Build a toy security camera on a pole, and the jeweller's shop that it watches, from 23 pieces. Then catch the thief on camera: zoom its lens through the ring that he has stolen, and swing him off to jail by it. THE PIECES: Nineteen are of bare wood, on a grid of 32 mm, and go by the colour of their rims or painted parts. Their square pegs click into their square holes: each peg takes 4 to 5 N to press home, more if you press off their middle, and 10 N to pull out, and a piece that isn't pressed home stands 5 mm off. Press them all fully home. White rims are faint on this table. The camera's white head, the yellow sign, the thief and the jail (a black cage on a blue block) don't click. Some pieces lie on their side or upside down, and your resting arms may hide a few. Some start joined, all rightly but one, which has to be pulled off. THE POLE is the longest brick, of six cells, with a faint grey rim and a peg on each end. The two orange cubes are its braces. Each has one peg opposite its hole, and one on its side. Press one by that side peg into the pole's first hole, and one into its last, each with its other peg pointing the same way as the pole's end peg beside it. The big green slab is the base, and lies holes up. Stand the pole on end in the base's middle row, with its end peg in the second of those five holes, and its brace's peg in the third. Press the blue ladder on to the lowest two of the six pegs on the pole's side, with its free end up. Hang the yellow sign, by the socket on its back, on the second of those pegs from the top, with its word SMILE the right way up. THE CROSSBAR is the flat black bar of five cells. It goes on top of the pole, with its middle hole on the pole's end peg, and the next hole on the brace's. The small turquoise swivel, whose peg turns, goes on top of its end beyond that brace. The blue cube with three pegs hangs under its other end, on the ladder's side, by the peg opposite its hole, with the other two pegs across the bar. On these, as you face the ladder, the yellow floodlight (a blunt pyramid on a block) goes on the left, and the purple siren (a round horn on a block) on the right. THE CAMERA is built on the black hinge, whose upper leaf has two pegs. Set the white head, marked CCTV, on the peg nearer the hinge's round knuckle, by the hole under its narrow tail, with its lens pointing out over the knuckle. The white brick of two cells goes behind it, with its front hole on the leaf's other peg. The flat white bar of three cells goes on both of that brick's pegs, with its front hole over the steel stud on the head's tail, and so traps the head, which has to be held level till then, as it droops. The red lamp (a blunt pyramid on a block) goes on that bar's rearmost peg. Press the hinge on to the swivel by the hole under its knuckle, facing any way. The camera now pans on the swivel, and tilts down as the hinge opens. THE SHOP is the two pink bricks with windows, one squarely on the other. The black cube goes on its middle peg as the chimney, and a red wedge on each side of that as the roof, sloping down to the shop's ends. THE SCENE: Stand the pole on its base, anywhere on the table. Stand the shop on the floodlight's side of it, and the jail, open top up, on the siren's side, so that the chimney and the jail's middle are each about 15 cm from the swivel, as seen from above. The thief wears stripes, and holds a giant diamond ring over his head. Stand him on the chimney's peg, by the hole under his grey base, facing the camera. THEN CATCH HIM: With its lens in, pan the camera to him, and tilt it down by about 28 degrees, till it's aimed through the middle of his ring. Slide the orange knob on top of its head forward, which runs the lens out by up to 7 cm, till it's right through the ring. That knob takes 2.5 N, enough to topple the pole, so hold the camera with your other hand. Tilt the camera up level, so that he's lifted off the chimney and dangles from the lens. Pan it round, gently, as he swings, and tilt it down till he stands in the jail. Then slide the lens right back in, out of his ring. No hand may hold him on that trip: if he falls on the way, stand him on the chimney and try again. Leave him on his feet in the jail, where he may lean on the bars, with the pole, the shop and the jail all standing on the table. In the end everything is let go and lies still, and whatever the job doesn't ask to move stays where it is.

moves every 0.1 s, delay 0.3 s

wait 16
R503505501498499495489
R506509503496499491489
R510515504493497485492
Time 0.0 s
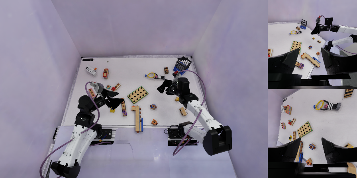C559 R549699369455551574585550517083 L477668338583497555549457424082

R513513507493496480500
R516509508494494478500
R518509506493492476500
R519511503492490475500
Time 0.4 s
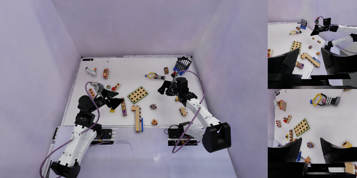C559 R550705368459560569588545514073 L477668338583497555549457424082

R520512501490489475500
R521511498490488475500
R521510497489488476500
R521508496489487477500
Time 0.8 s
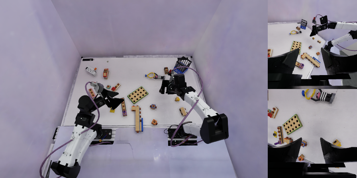C559 R555709370468573560595527517073 L477668338583497555549457424082

R521507495488486477500
R521506494487484478500
R521504493487484478500
R520503492486483479500
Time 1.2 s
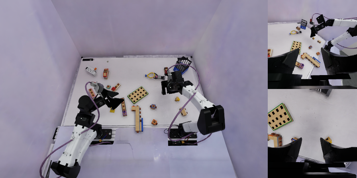C559 R560714370480585548596509525073 L477668338583497555549457424082

R521502491485483480500
R520500491484482481500
R521499491484481482500
R520497490483481482500
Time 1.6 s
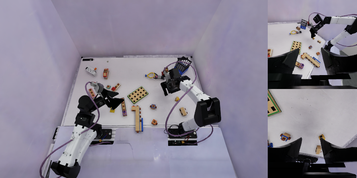C559 R566717369491594534593495537073 L477668338583497555549457424082

R520496490483481483500
R520495490482480484500
R520494490481480484500
R519492490480480485500
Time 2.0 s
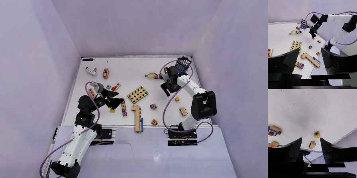C559 R571718367502598519584488553073 L477668338583497555549457424082

R519491491480480486500
R517490489481481487500
R517490489481482489500
R515490490482483490500
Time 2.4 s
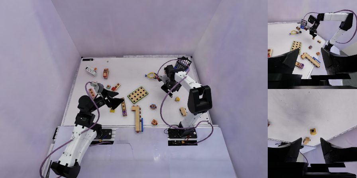C559 R575719367511599507574487566073 L477668338583497555549457424082

R514490491483485491500
R513497491484486492500
R512503491485488493500
R510502492489491494500
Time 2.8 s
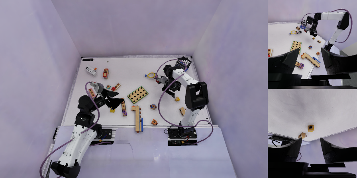C559 R579718366521598493561492579073 L477668338583497555549457424082

R508504493492493495500
R506504493494495496500
R506506492494496497500
R505508492494497497500
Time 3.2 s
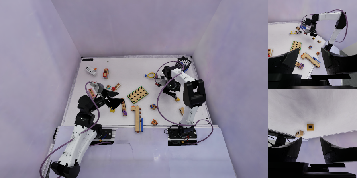C559 R581721366526596487553497585073 L477668338583497555549457424082

R505507494495498497500
R504507494496498498500
R505508494496498498500
R505508493496498498500
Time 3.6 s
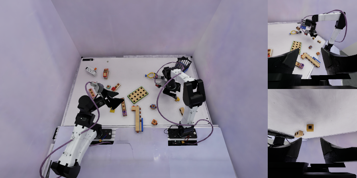C559 R582722365528595485551499586073 L477668338583497555549457424082

R505506494496498498500
R504503495496498498500
R504501495496499498500
R504501494496499498500
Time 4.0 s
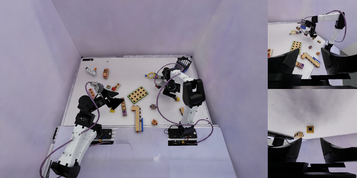C559 R582725365528595485551499586073 L477668338583497555549457424082

R504500494496499497500
R504500494496499497500
R504500493496499497500
R504500493496499498500
R504500493495499498500
R504500493495499498500
R504499493495499498500
R504499493496499498500
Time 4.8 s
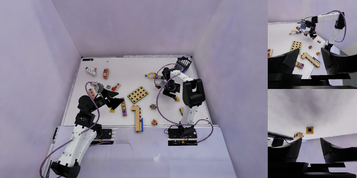C559 R583725365528595486550498587073 L477668338583497555549457424082

R504499493496499498500
R504499493496499498500
R504499493496499498500
R504499493496499498500
R504499493496499498500
R503499494496499498500
R503499494496499498500
R502499494496500499500
R502498494496500499500
R502498495497500499500
R501498495497500499500
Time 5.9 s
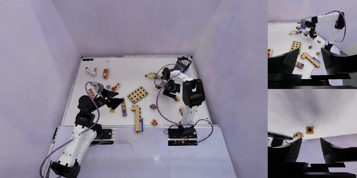C559 R583726365529595485550499587073 L477668338583497555549457424082

R501498495497500499500
R502498495497500499500
R502498495497500499500
R503506494498499500500
R505513493
R504514494
R503514499501498501500
R503513504502498501500
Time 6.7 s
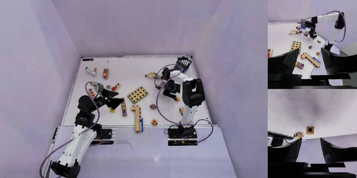C559 R583727364529594484549500587073 L477668338583497555549457424082

R503514503
R503509503
R503509503
R503509502
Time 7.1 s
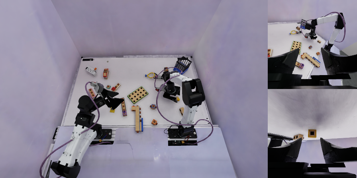C559 R584731362530594483547501588073 L477668338583497555549457424082

R504510501501500501500
R504508501
R504507501
R503507502
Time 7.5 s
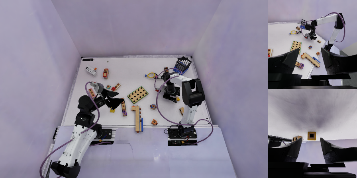C559 R584733362529594484547501589073 L477668338583497555549457424082

R502506501
R501504501
R501502501
R501502501
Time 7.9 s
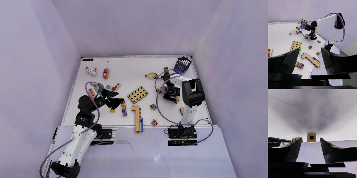C559 R585735362529594484546501589073 L477668338583497555549457424082

R501502501
R501502501
R501501501
hold
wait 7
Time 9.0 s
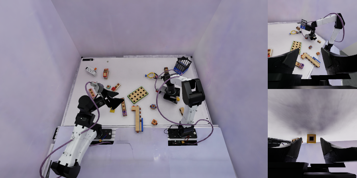C559 R585736362529594484546501589073 L477668338583497555549457424082

hold
R500500501501500500460
R500500501501500500460
R500500501501500500460
R500500500501500500465
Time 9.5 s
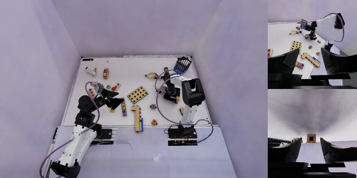C559 R586736362529594484547501588067 L477668338583497555549457424082

R500500500500500500469
R500500500500500500470
R500500500500500500470
hold
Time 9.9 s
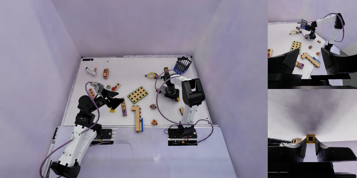C559 R586736362529594484547501589031 L477668338583497555549457424082

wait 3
R500487501
R499474501
R497460500502502504490
R495448498504504507490
R490457495507506514490
R485469493509508520490
R480485492509508524490
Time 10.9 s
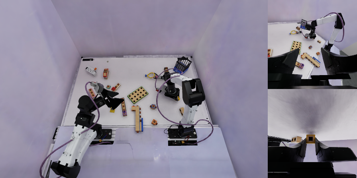C559 R586734362529594484547501588031 L477668338583497555549457424082

R477495492509508526490
R474499495510507527490
R471498502513507528490
R469493508516506529490
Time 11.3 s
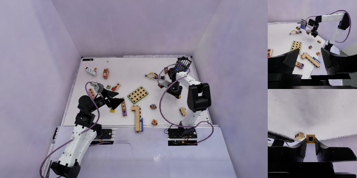C559 R584724362513599491554500584031 L477668338583497555549457424082

R468491510518505529490
R468488511518504530490
R468486512519503530490
R468487514520502530490
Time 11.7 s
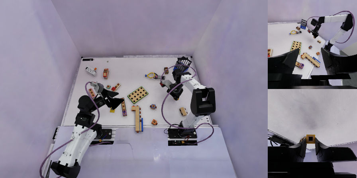C559 R580725360494600497559506580031 L477668338583497555549457424082

R468489515521501529490
R468490514521499529490
R468490516523498529490
R469488516524497529490
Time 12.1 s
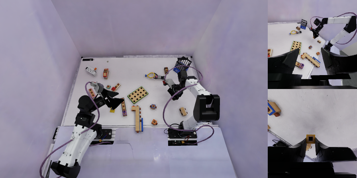C559 R574724360469594513562510578031 L477668338583497555549457424082

R470486515525496529490
R471481514527495528490
R472478512528494528490
R473475508528492527490
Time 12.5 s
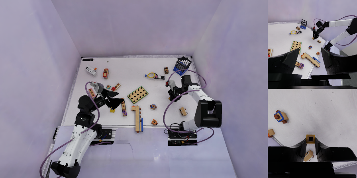C559 R570726360452584525562513578031 L477668338583497555549457424082

R474473506529491526490
R477478505526490523490
R479483503524490520490
R483491505520491515490
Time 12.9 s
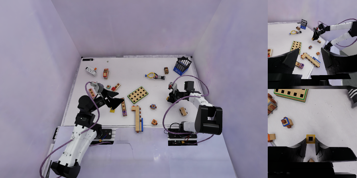C559 R565726360436567538559511580031 L477668338583497555549457424082

R486498506516492511490
R488503506513494509490
R491504506510495507490
R492499505509495506490
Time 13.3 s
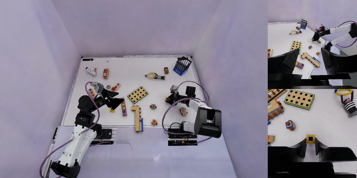C559 R561727359424548545554506584031 L477668338583497555549457424082

R493495505508496505490
R493495504507496505490
R492497501506496505490
R492498500505496506490
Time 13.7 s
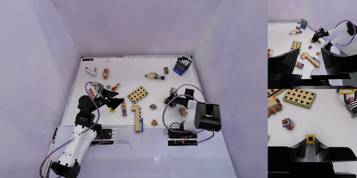C559 R560732359423545545552504585031 L477668338583497555549457424082

R492499498504496505490
R493502497503497505490
R494504496501498504490
R494504495500498504490
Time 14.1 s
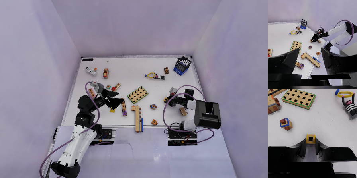C559 R560732361422542546551501586031 L477668338583497555549457424082

R495504494499498503490
R495504494498499502490
R496504493497499502490
R496504493497499502490
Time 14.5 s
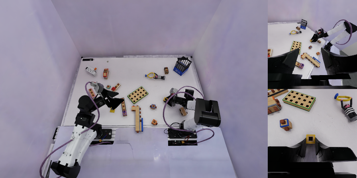C559 R559732361420538546550498587031 L477668338583497555549457424082

R497504493497500502490
R496504493497499502490
R496504493497499502490
R496504493497499502540
R496504493497499502540
R496504493497499502537
R496501496
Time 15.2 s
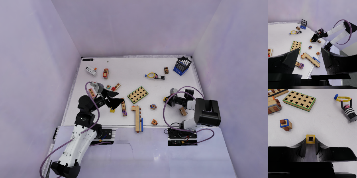C559 R559732361420538546550498587031 L477668338583497555549457424082

R497498499
R497498499
R497498499
R497496498499499501500
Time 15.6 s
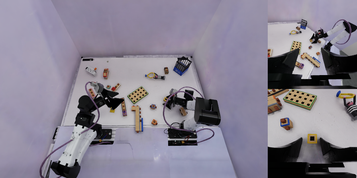C559 R559734360420539545550501587069 L477668338583497555549457424082

R497494497498500502500
R497491496497500502500
R497488495496500502500
R497485496496500502500
R497481499
R498477502
R499473505501500501500
R495465504501499500500
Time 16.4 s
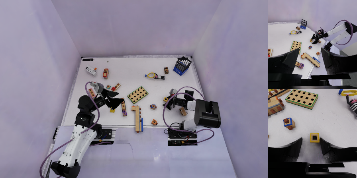C559 R559733357420540544550505587069 L477668338583497555549457424082

R490458502502497499500
R472453497505492500500
R454453492507487500500
R449462485505486502500
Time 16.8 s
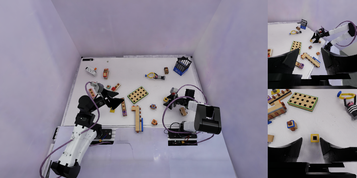C559 R559729357420541544550506586069 L477668338583497555549457424082

R453468484504488504500
R465472489503492504500
R469480490504493505500
R471486491505493505500
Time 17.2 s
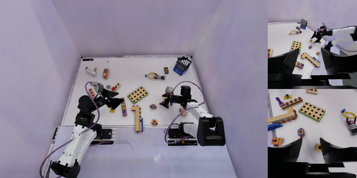C559 R546718353415540534537499593069 L477668338583497555549457424082

R477489495505495505500
R484497495504496505500
R490501497503498504500
R492503498503498504500
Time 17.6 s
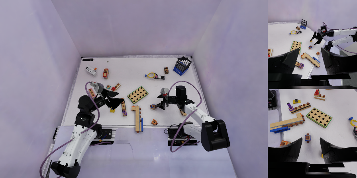C559 R538715349412539527529500596069 L477668338583497555549457424082

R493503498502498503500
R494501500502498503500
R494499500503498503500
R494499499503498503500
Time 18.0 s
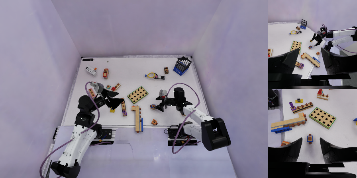C559 R535718346411538524527501596069 L477668338583497555549457424082

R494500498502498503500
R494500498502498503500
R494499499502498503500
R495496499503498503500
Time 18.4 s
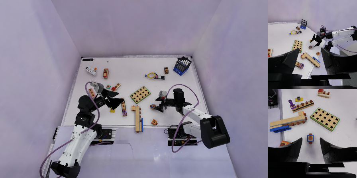C559 R535721346411538524527502596069 L477668338583497555549457424082

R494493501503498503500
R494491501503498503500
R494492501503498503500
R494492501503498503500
